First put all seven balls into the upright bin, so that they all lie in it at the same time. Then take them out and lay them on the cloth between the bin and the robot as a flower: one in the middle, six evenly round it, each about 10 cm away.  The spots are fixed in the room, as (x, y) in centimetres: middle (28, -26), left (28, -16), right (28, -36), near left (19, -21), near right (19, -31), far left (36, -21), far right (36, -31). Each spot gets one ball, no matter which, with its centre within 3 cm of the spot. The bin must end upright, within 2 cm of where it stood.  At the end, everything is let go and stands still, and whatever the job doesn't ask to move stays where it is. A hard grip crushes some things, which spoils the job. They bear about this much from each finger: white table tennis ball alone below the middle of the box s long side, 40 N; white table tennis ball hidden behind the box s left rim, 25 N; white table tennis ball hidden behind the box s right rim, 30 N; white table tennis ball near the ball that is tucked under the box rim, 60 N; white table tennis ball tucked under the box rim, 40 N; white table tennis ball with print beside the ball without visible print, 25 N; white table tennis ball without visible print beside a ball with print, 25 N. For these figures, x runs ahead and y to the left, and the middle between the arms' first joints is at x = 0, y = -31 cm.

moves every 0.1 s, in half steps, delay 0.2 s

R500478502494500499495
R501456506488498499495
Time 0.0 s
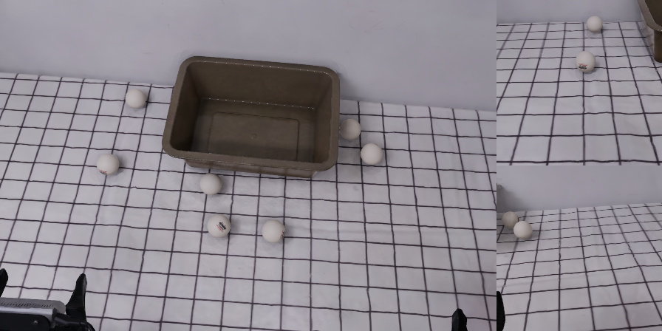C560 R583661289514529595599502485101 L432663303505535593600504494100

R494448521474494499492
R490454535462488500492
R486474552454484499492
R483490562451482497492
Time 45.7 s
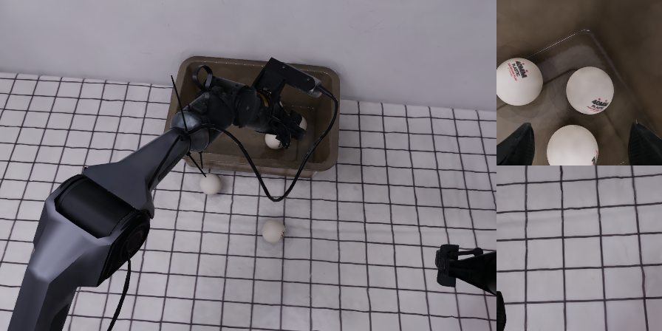C560 R583668311504587549600501491100 L516681380537582544582494443055

L401462406511448509500
L403474406517452506500
L405502406516462502500
L409526405514472498500
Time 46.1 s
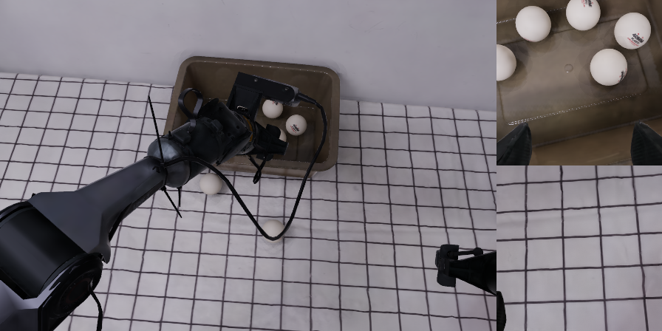C560 R583668311504587549600501491100 L501671364515583554595503470057

L426560436506480495500
L444584464500484496500
L473576493498490496500
L489562507496494496500
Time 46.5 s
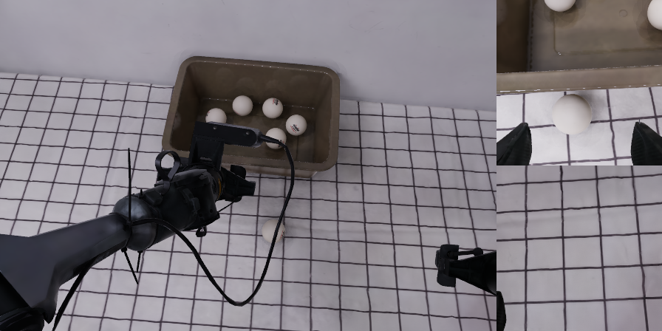C560 R583668311504587549600501491100 L487677349505580560599504485057

L493538511
L493518507
L492506505
L492504503
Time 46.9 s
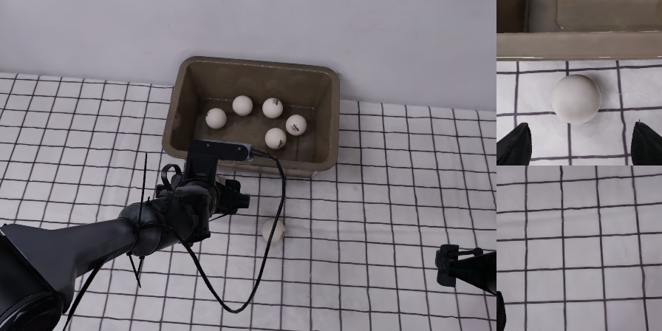C560 R583668311504587549600501491100 L485686349506581558599502488057

L492504503
L492504503
L492504503
L494502501
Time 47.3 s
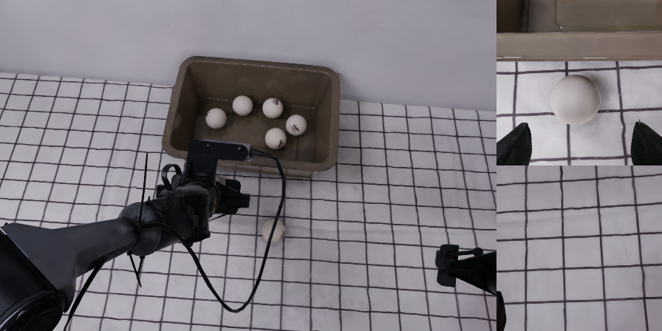C560 R583668311504587549600501491100 L485686349506581559599501488057

L494502501
L496502498
hold
hold
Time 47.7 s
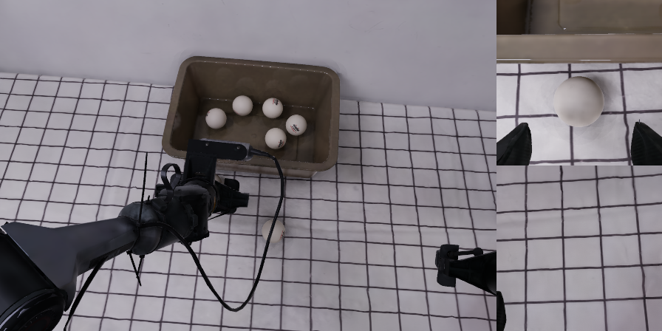C560 R583668311504587549600501491100 L485686349505581559599502488057

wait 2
L498520518
L498542534
L501552544
L509548547
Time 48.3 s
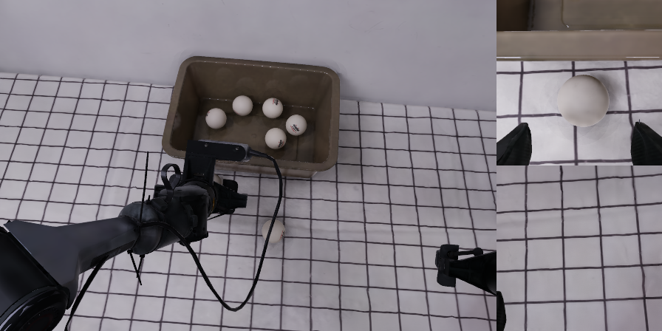C560 R583668311504587549600501491100 L484688350504581558599503489057

L512534537
L513524527
L512506517504500496495
L513494509504500496495
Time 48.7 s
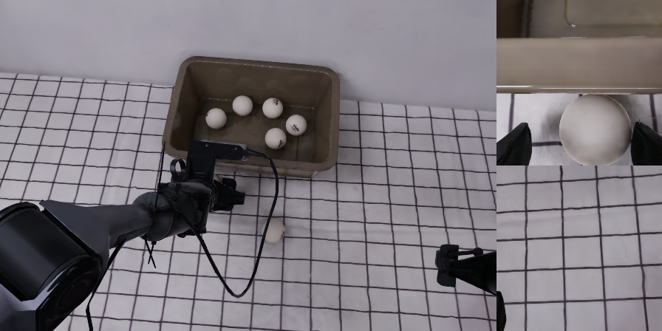C560 R583668311504587549600501491100 L483698356503582558599504489057

L513490507504502498492
L511490507502502498492
L511490507502502498492
L511490505502502498492
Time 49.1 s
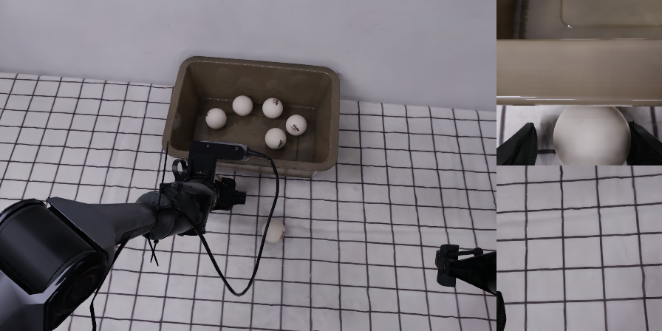C560 R583668311504587549600501491100 L484699357504581558599503489047

L510492503502500498492
L508494503502500498492
L506494501502500498492
L504496502500500500495
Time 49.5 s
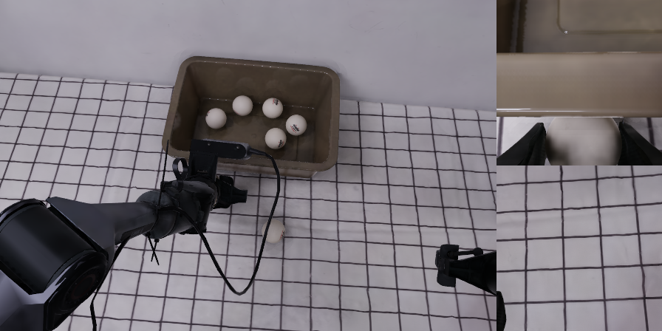C560 R583668311504587549600501491100 L484698357505581558599503488039

L502498500500500498495
L500478484500500500506
L496460468
L497466472
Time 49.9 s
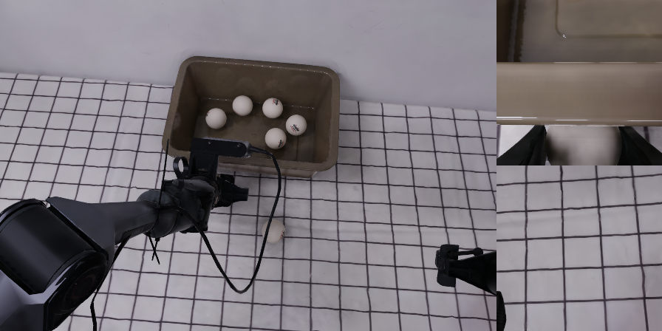C560 R583668311504587549600501491100 L485697357505581559599501489039

L490484481
L487500491
L485504494
L487504495
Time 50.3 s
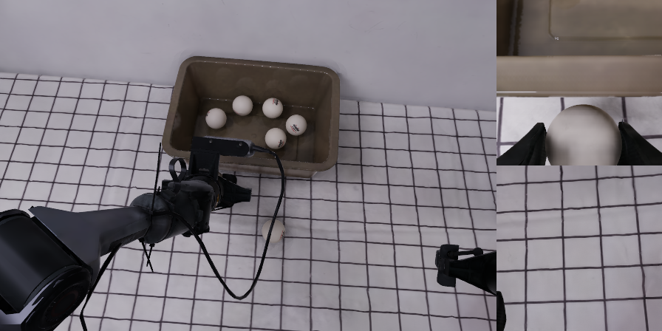C560 R583668311504587549600501491100 L486692355507580559599500488039

L487502495
L490502497
L494500499
hold
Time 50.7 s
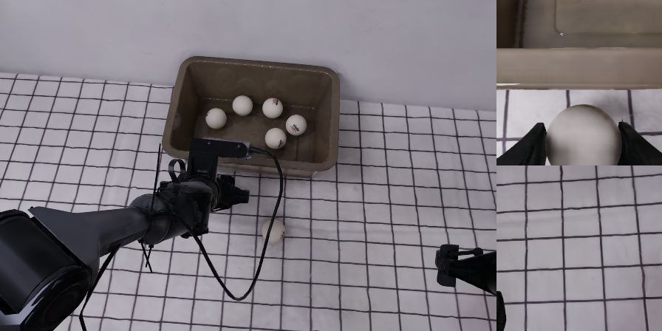C560 R583668311504587549600501491100 L485692354506581559599501488039

hold
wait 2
L500476482502504502500
L500454462505506506500
L502412443509510509500
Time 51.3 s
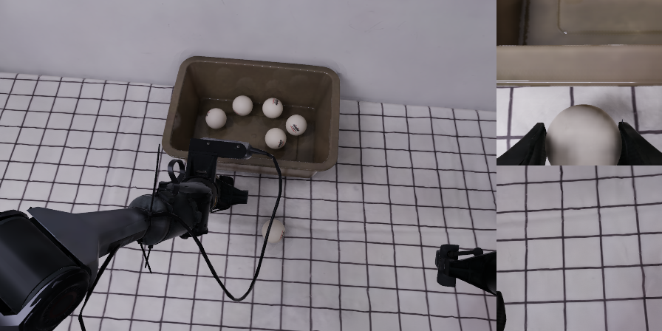C560 R583668311504587549600501491100 L484692353505581559599502488039

L505384433511514513500
L516384482509508513500
L526396533505500510500
L537440584495498507500
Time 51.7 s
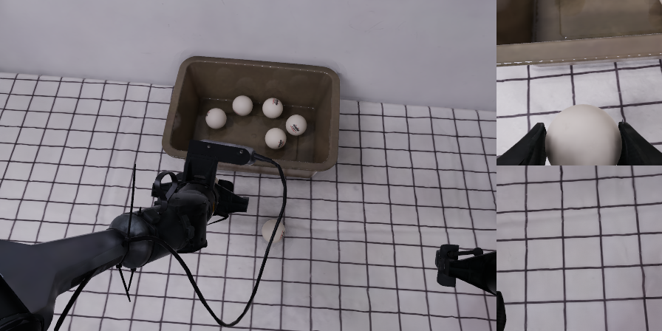C560 R583668311504587549600501491100 L485677346505578563598508483039

L542478610487498506500
L539520620480504504500
L539542620478508502500
L539560620480516498500
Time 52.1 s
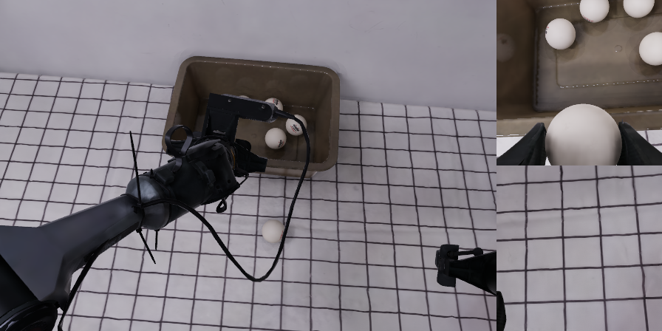C560 R583668311504587549600501491100 L492667359501579561598511484039

L542570622483522494500
L536584607487522493500
L530592589489522493500
L521586558491516495500
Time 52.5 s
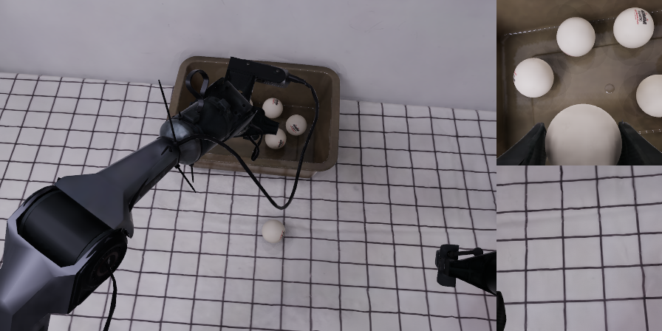C560 R583668311504587549600501491100 L498677378506586551597508475039

L514578539493514495500
L510556521496508496500
L508538519500506496500
L510520517504504496500
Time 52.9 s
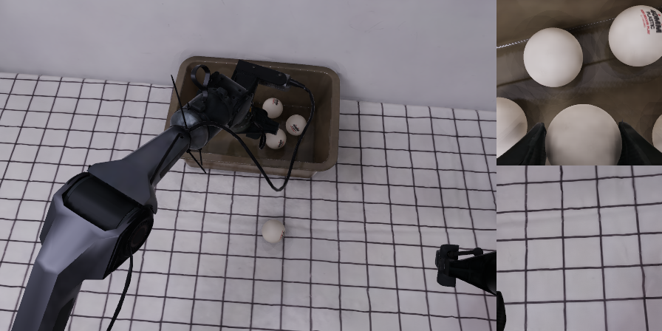C560 R583668311504587549600501491100 L500692386511589544594505466039

L508508517506502495500
L506500517506500495515
L506496517506500495515
L506496517506500495509
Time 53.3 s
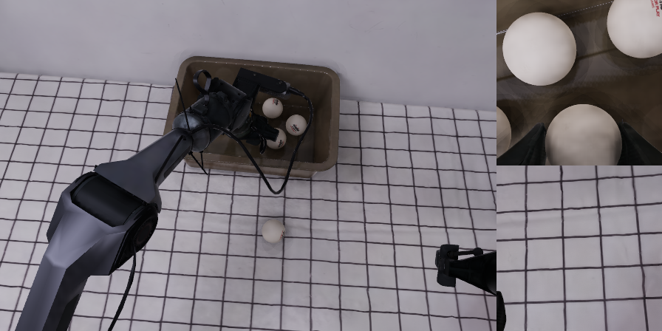C560 R583668311504587549600501491100 L500697386512590541593504464041

L504496516506500497500
L504498514506500497500
L501498512
L502478496502500498500
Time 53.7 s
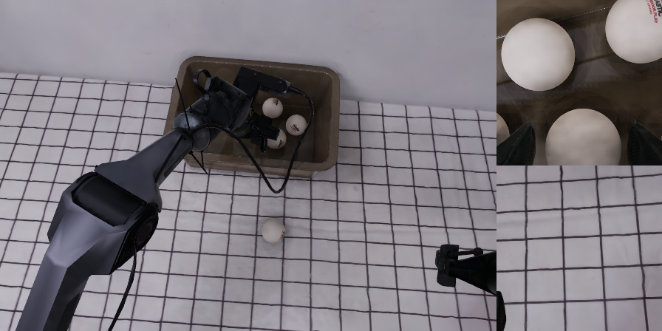C560 R583668311504587549600501491100 L501697387513590542593503464053

L500458480
L495424454494500501500
L491398433492500501500
L493388398484502502505
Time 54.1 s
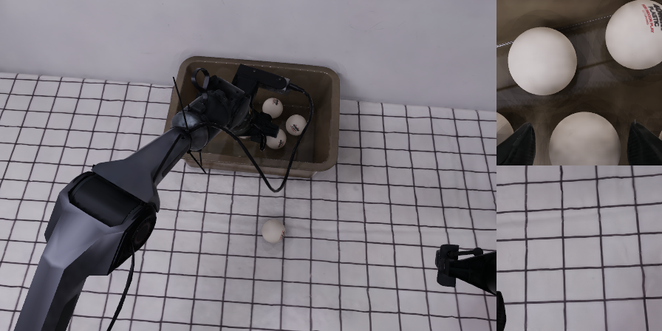C560 R583668311504587549600501491100 L501694387514589543593503464053

L498390373480504500506
L515426343474510503500
L527458326470516505500
L541506320467522510500
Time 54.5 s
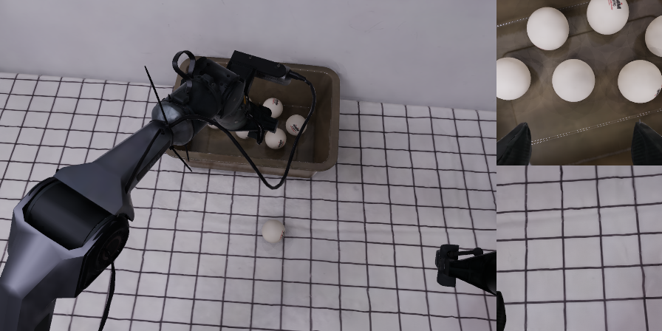C560 R583668311504587549600501490100 L499675373515591538593500463058

L547536322465524512500
L543558346469524511500
L538566369475520511500
L525558413483514510500
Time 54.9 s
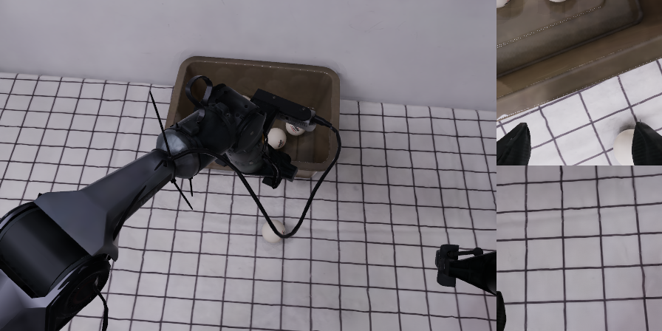C560 R583668311504587549600501490100 L507674347515596522588497452058

L514550448489508507500
L507532475492502503500
L500522486
L499512488
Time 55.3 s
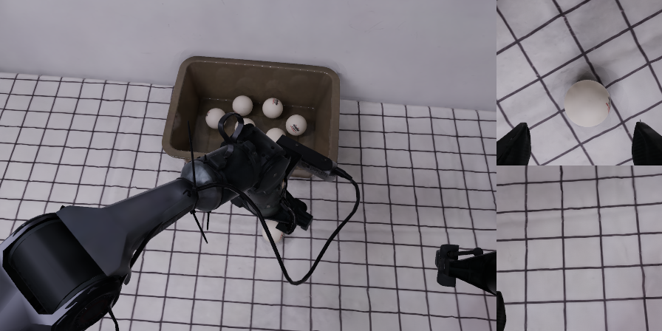C560 R583668311504587549600501490100 L511682333512599512584496445058

L499510490
L497510490
L497508490
L497508492
L499504494
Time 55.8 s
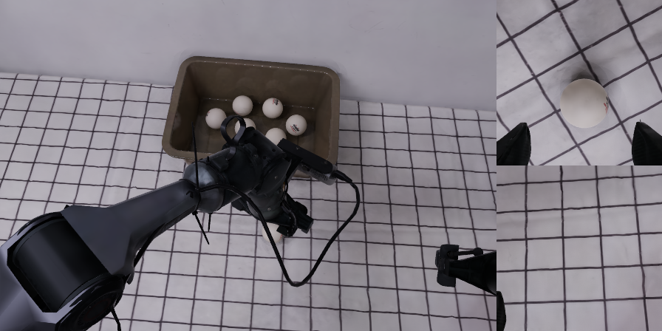C560 R583668311504587549600501490100 L511683333512599511584496446058

L500502496
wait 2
L506528499
L512556501
L514570502
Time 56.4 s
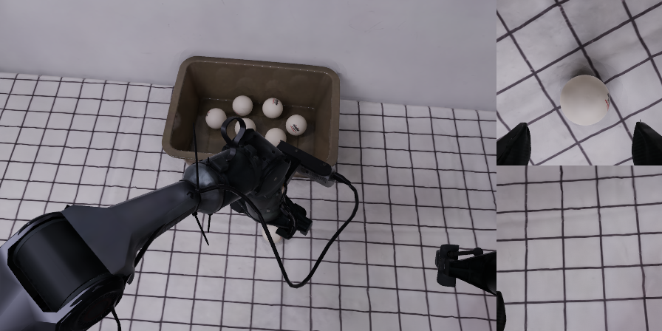C560 R583668311504587549600501490100 L511684332511599510584496446058

L513570505
L509552505502500500495
L509538507502500500495
L505516506502500498492
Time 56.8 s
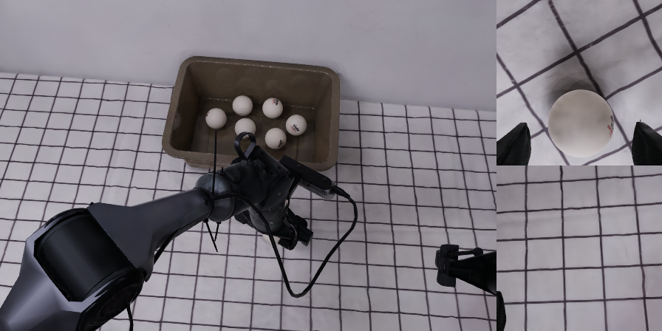C560 R583668311504587549600501490100 L512696332510599509584496446056

L501500506502500498492
L501492506504500500492
L501492506502500500492
L501492506502500500492
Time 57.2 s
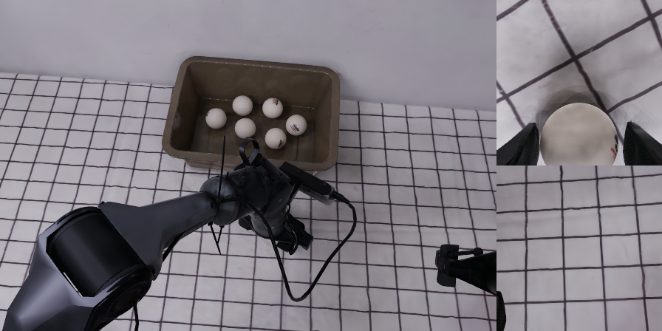C560 R583668311504587549600501490100 L513699332511599509584496446045

L501492506502500500492
L501492506502502500492
L501492506502502500492
L501492506502500500495
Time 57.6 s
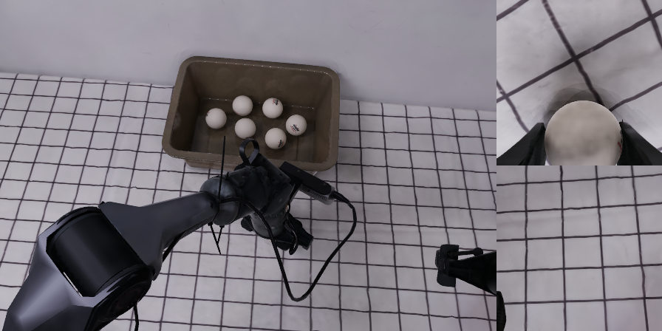C560 R583668311504587549600501490100 L513699332511599509584496446039

L500494504502502500506
L500470502
L498446500
L500452500
